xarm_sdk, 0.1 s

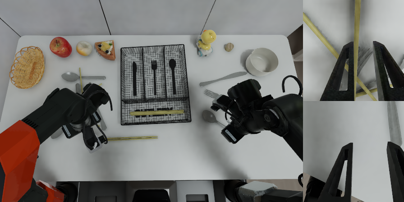R 220 -266 97, 0 0 -100, 63 -78 0, 26. L 238 235 48, -4 25 -97, -53 82 23, 14. Camera 147 1 699, 27 -1 -96, -2 -100 1
right.set_servo_cartesian([220.1, -265.6, 97.3, 179.8, 0.1, 38.9])
right.set_gripper_position(240)
left.set_servo_cartesian([238.2, 235.0, 47.7, 166.5, 5.5, -148.3])
left.set_gripper_position(133)

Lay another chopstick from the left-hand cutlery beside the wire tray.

right.set_servo_cartesian([220.2, -265.5, 97.2, 179.8, 0.1, 38.9])
right.set_gripper_position(241)
left.set_servo_cartesian([240.3, 240.6, 48.5, 165.2, 5.1, -150.4])
left.set_gripper_position(129)
